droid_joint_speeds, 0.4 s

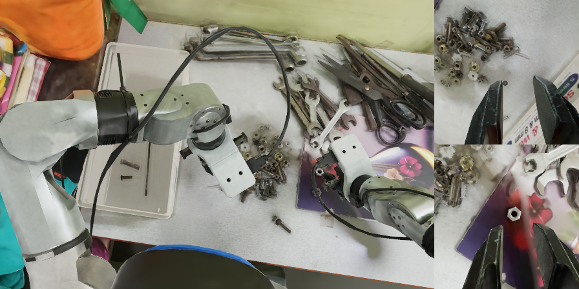R joints -74 -89 101 -20 89 22 -1, 252 -207 60, 38 25 -89, 53 -85 -1, 24. L joints -118 45 -108 -12 -42 8 -61, 219 9 145, -20 -20 -96, -62 78 -3, 23. Camera 98 -2 722, 26 4 -96, 14 -99 0

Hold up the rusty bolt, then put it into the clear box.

[0.00, 0.00, 0.00, 0.00, 0.00, 0.00, 0.00, 0.71, 0.07, -0.44, 0.12, -0.02, -0.36, 0.48, 0.40, 0.71]
